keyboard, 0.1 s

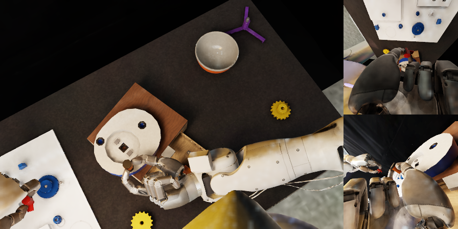R -96 793 123, -82 -25 51, 49 15 86, 17, tips -41 -81 192, -38 -107 196, -22 -78 99, -2 -81 93, 16 -87 81. L -308 756 42, 0 100 0, 25 0 97, 15, tips -40 83 188, -40 112 194, -20 79 100, 0 81 94, 18 85 83. Camera 955, 0 95 30, 100 0 0

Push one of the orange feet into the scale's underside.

R> f2 j1 x17 L> x15
